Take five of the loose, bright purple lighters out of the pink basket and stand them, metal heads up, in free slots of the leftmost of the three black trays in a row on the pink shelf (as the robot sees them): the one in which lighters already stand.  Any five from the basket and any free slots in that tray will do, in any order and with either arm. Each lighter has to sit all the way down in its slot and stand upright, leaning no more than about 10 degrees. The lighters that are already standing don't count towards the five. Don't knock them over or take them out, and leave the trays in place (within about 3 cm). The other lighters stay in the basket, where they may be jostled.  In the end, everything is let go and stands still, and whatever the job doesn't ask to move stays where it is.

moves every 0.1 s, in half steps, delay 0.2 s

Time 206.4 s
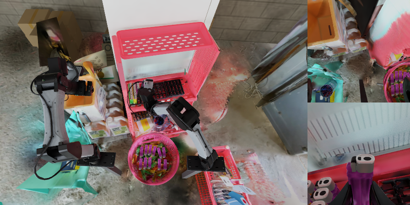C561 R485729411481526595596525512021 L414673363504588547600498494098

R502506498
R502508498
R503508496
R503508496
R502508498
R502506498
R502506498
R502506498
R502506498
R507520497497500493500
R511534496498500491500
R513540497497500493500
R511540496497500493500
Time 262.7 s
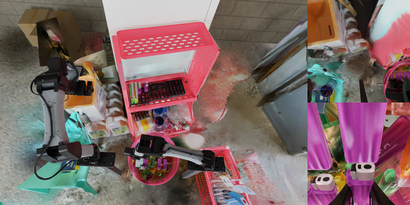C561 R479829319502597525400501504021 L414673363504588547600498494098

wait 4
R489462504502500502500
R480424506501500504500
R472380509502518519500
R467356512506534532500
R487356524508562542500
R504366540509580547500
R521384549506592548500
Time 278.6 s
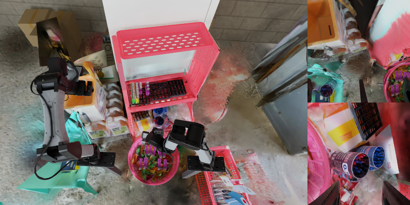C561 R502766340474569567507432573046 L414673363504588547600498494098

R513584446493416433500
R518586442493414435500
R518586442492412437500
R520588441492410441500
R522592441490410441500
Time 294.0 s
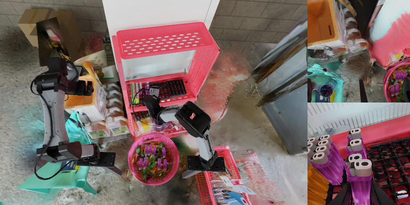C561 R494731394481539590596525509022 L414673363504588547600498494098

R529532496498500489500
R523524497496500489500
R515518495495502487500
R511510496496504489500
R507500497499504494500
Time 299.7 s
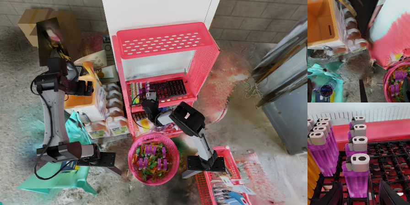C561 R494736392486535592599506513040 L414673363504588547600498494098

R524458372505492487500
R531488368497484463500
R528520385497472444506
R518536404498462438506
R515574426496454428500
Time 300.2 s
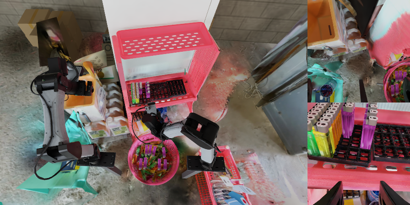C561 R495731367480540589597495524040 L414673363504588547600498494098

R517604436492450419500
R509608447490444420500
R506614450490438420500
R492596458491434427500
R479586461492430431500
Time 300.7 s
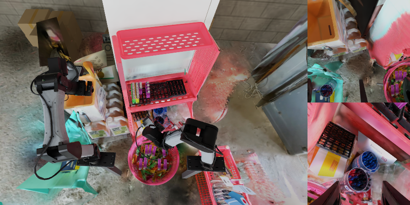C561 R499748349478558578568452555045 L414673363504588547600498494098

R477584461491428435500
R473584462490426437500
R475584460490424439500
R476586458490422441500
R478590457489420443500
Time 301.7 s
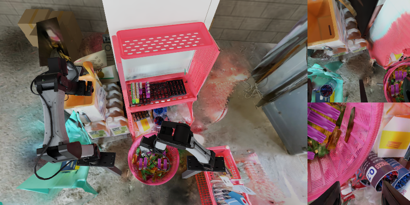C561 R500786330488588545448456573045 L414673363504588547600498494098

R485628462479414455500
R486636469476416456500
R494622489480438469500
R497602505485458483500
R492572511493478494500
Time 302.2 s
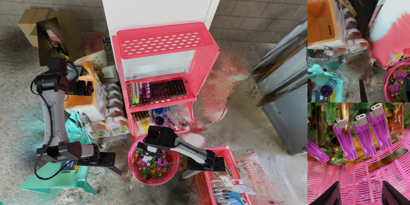C561 R500811322502596529408490538045 L414673363504588547600498494098

R487556512500492502500
R494534509
R501520506500502502500
R503512505
R501510506
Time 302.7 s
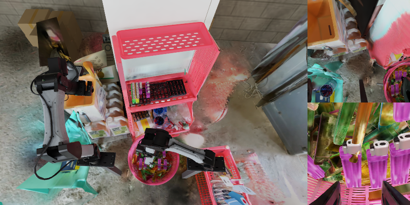C561 R500822322504596526403497525045 L414673363504588547600498494098

R499510506
R499510506
R499510506
R499510506
R499510506
R501510506
R501508506
R497504505
R493502505
R493502505
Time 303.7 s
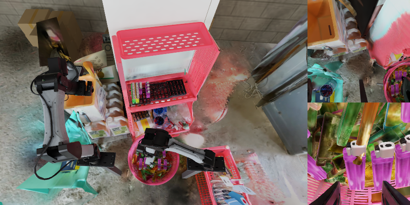C561 R501823322505596526403498525045 L414673363504588547600498494098

R495502503
R495502503
R495502503
R495502503
R495502503
R495502503
R497502504
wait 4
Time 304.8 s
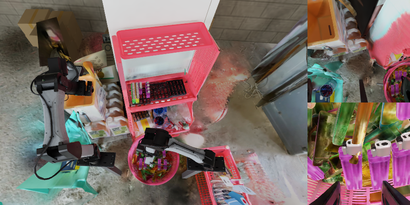C561 R501823322504596526403497526045 L414673363504588547600498494098

R500502500500500500511
R500502498500500500511
R498500500500500500505
hold
hold
hold
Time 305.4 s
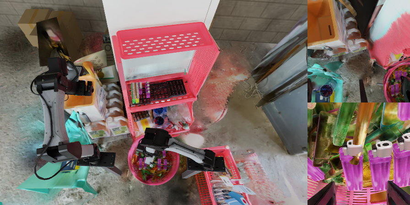C561 R501824322504596526403497526055 L414673363504588547600498494098

R509506496498500498495
R516512493499500496495
R524518491497500493493
R529520490497500493495
R526518491497500493500
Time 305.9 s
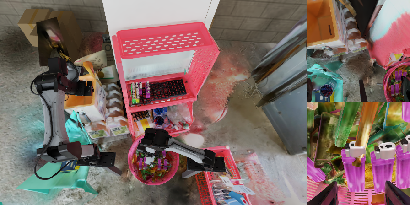C561 R502825322505597526403498526050 L414673363504588547600498494098

R524516493497500493500
R515514495499496496500
R507510497500494500500
R489508494499492504500
R478506489497492505500
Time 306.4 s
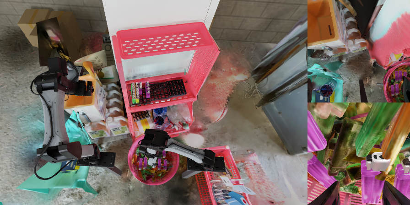C561 R506828321509597524403503526047 L414673363504588547600498494098

R493504493498498502500
R510500500500504498500
R514498501
R513498498
R513498498
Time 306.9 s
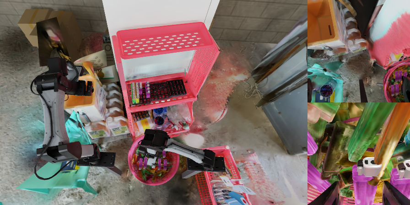C561 R505829321506597524403500524047 L414673363504588547600498494098

R513500498
R513500498
R513500498
R513500498
R513500498
R513500498
R513500498
R513500498
R513500498
R511500498
R509500498
R504500499
R504500499
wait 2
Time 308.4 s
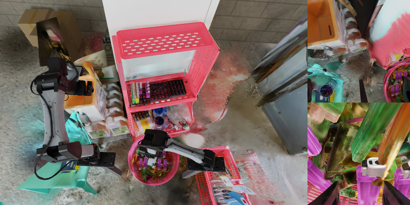C561 R506829320507597524403501525047 L414673363504588547600498494098

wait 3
R500498500502500500495
R500498500500500500495
R500498500500500500490
R498498502502500500490
R498498502502500500490
R498498502502500500490
R498498502502498500490
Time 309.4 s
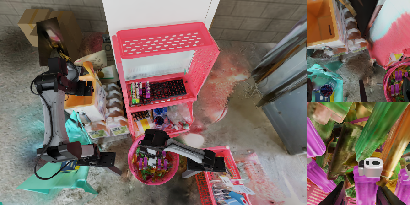C561 R506829320508597524403501525033 L414673363504588547600498494098

R498498502500498500490
R498498502500498500490
R496498501502500500490
R496498501502500500495
R496498501502498500495
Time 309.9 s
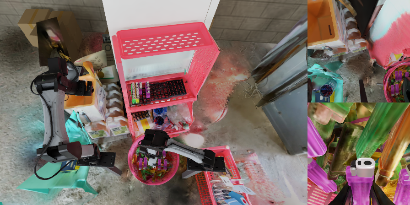C561 R506829320508597524403501525021 L414673363504588547600498494098

R496498501502498502495
R496498501502498500505
hold
hold
R495498503
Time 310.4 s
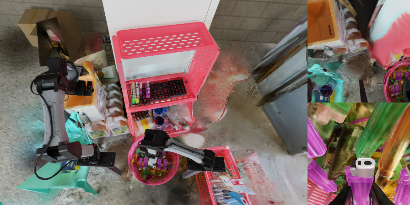C561 R507829320507597524403501526021 L414673363504588547600498494098

R496498501
R496498501
R496498501
R495498503
R495498503
R495498503
R494498501
R496498501
R478460508503500507500
R463422513504500511500
R451372512507514524500
R434338513512528539500
R445328532518556551500
R462338547519576555500
R472354556519586559500
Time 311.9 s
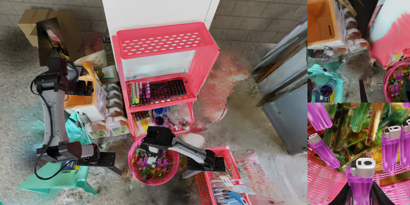C561 R505812321502597526406493533021 L414673363504588547600498494098

R475362560518590561500
R475368560515592564500
R476372558515592566500
R476374558512590570500
R478376559512590572500
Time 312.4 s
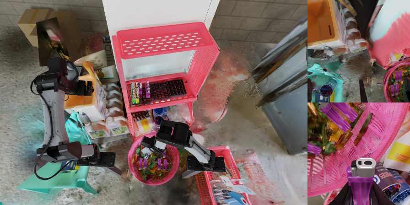C561 R501785329486590540441460570021 L414673363504588547600498494098

R491384553510588571500
R503390547508588571500
R504390548508586573500
R495384552509584577500
R480368559509582586500
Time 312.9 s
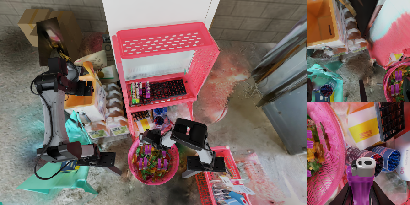C561 R500766338477580556504444582021 L414673363504588547600498494098

R471356563510580590500
R475354564510578592500
R477352565510576592500
R479346573511574598500
R479342581512572600500
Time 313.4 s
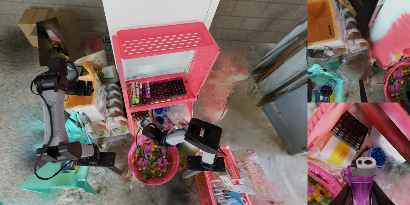C561 R497745347473565571565457563021 L414673363504588547600498494098

R481368602511568598500
R480392618511566594500
R482426639508554579500
R481460651505540564500
R487488632504522540500
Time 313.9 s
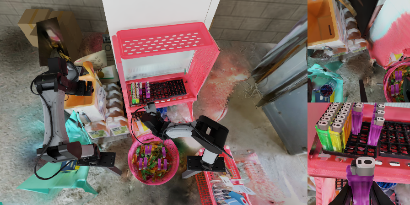C561 R494725365476546586597503526021 L414673363504588547600498494098

R485500603504508521500
R481506563502498511500
R479504543502494509500
R486502520503496505500
R493502505502498502500
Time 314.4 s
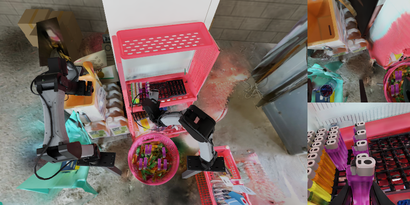C561 R494728386482541589597521510021 L414673363504588547600498494098

R493494503
R493492503
R493490503
R493492503
R493492503
R493492503
R493492503
R493492503
R495492503
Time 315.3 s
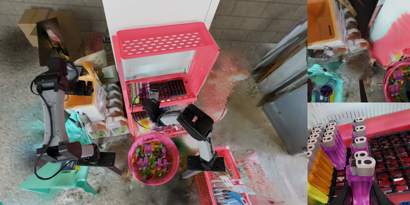C561 R494730387482542589597521510021 L414673363504588547600498494098

R496494501
R496494501
R496494501
R496494501
R496494501
R496494501
R496496501
R496496501
R498496502
R498496502
R498496502
R502508509502500498500
R507518518504502499500
R508534512501500496500
R511542504495498495500
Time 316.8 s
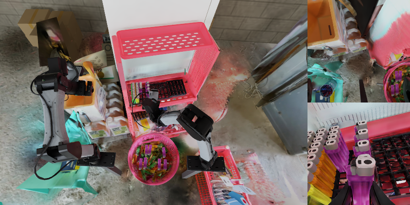C561 R493729388480539590597523511021 L414673363504588547600498494098

R514530501497498495500
R518524500
R525526497
R529526498497502495500
R529526496497502493500
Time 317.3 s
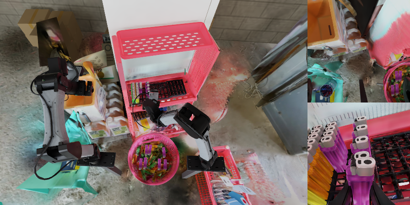C561 R493733389479538590596523512021 L414673363504588547600498494098

R531526496497502493500
R520518494497502493500
R509512494495502493500
R507506495497502495500
R505502495496504497500
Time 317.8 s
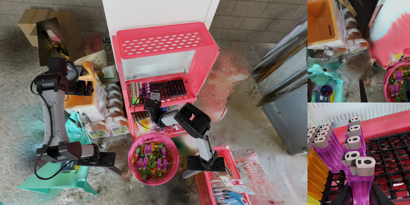C561 R496733390480537591596524512021 L414673363504588547600498494098

R507502495
R507502497
R509500498
R509500498
R509500498
R509500498
R509500498
R509500498
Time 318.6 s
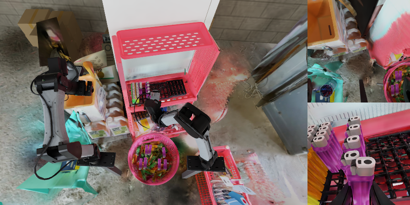C561 R496733390480538591597523512021 L414673363504588547600498494098

R506498499
R506498499
R506498499
R506498499
R506498499
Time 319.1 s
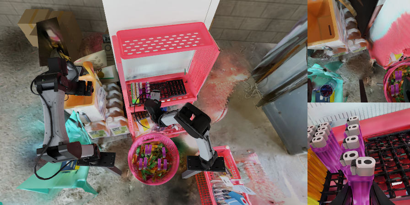C561 R496733390481538590597523511021 L414673363504588547600498494098

R506498499
R504498499
R504498499
R504500499
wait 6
R503512505499498496500
R504524509498494491500
R500526508500492492500
R496530507502492490500
R496534507500492490500
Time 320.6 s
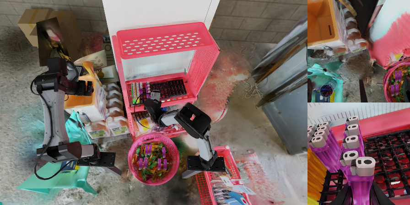C561 R496733389481539590597522510021 L414673363504588547600498494098

R497536505498492489500
R484526499504494489500
R473518494511496486500
R471514492516496483500
R471508494516496483500
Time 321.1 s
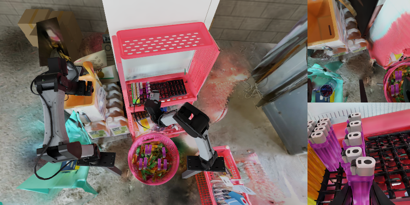C561 R496735390481538591597519512021 L414673363504588547600498494098

R482494498510498490500
R491480502507498497500
R493490505504498499500
R491500502502498498500
R491500502
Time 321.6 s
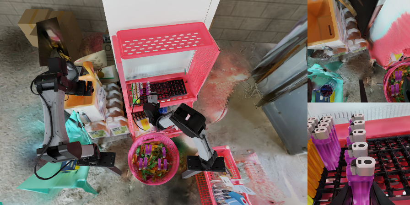C561 R495735389486532594599510511021 L414673363504588547600498494098

R491500502
R491500504
R491500504
R491500504
R491500504
R491500504
R491500504
R491500502
R491500502
R493498503
R493498503
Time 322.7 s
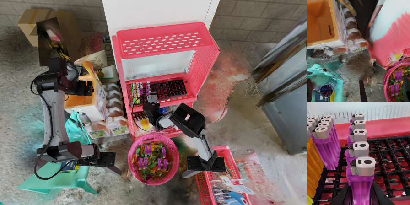C561 R495736389486532594599509512021 L414673363504588547600498494098

R493498503
R498498502500500502520
R502498500500500500520
R502498500500500500511
hold
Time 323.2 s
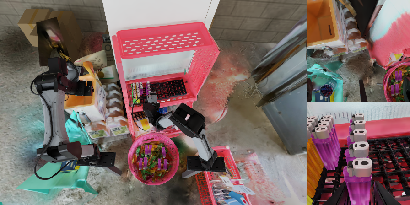C561 R495736389487532594599508511034 L414673363504588547600498494098

R496474481502496502500
R492448462503492505500
R502432431503494505500
R513422409503496505500
R522426392501498506500
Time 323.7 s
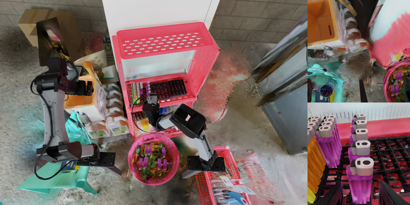C561 R495733386486532594599507513040 L414673363504588547600498494098

R530438386501502506500
R529448400500504510500
R529458418502506511500
R528486461500510510500
R528510491499512506500
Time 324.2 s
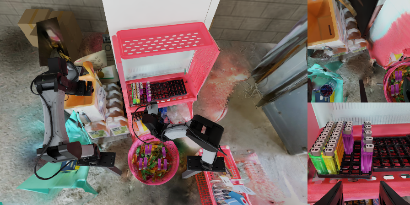C561 R496721365482532593598505517040 L414673363504588547600498494098

R524518503497510504500
R518518500496506501500
R515518497496504501500
R513518497
R513518497
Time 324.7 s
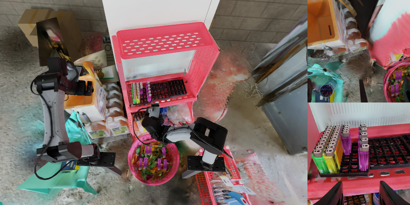C561 R498719362485530594599508514040 L414673363504588547600498494098

R511518496
R511518496
R511518496
R511518498
R511518498
R511516496
R511516496
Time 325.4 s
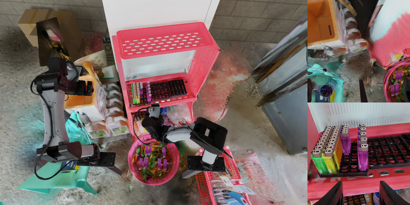C561 R498719362485530594599509513040 L414673363504588547600498494098

R511516498
R511516498
R511516498
R511514498
R511514498
R509512498
R506510499
R506510499
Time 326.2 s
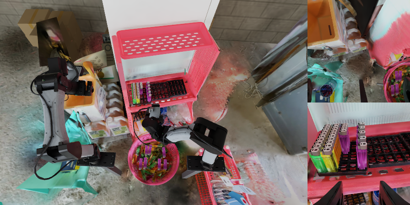C561 R499720362485530594599509512040 L414673363504588547600498494098

R506510499
R506510499
R506510499
R506510499
R506510499
R504508499
R504506501
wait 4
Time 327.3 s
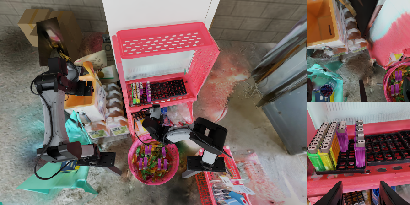C561 R499721362486531594599508512040 L414673363504588547600498494098

hold
hold
hold
hold
hold
